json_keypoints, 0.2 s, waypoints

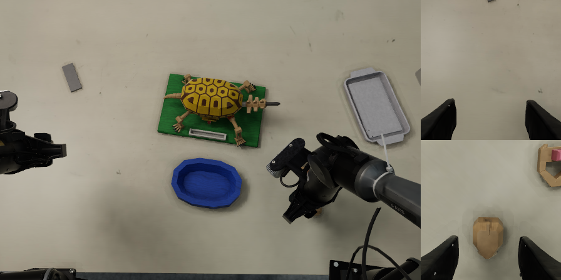R 169 -195 45, -7 -6 -100, 67 -74 0, 53. L 229 306 194, 40 1 -92, 3 -100 0, 59. Camera 7 -7 865, 33 1 -94, 0 -100 -1
{"right": {"points": [177.5, -188.7, 164.1, 144.9, -168.2, 44.7, 193.7, -222.7, 44.4]}, "left": {"points": [181.1, 305.1, 304.5, 229.9, 266.8, 194.4, 227.4, 345.8, 194.2]}}

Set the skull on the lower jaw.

{"right": {"points": [177.4, -188.6, 139.7, 144.1, -167.6, 20.4, 193.3, -223.2, 19.9]}, "left": {"points": [181.1, 305.2, 304.6, 229.9, 266.5, 194.6, 227.4, 346.3, 194.3]}}
